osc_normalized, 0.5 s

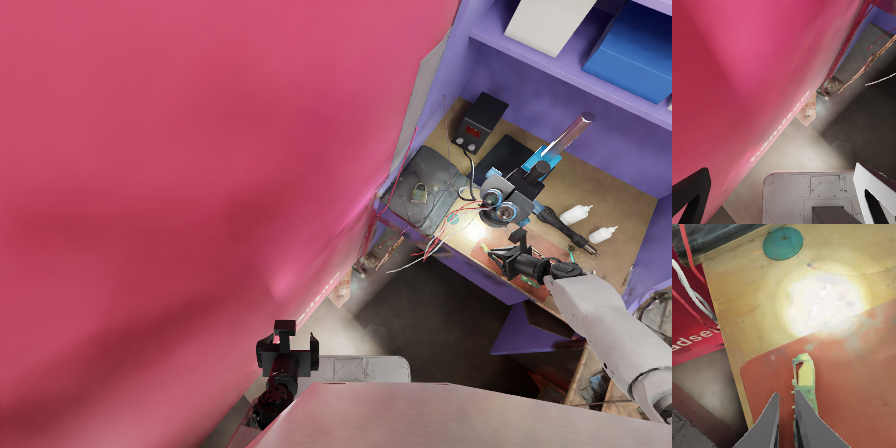R 467 -416 31, 53 47 -70, 52 -84 -17, 10. L 214 162 161, 65 0 -76, 0 -100 0, 89. Base. Camera 162 60 992, 38 0 -92, 1 -100 0

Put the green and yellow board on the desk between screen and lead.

[0.005, -0.079, -0.007, -0.011, 0.009, -0.011, 0.20, 0.000, 0.000, 0.000, 0.000, 0.000, 0.000, -0.98, 0.000, 0.000, 0.000]
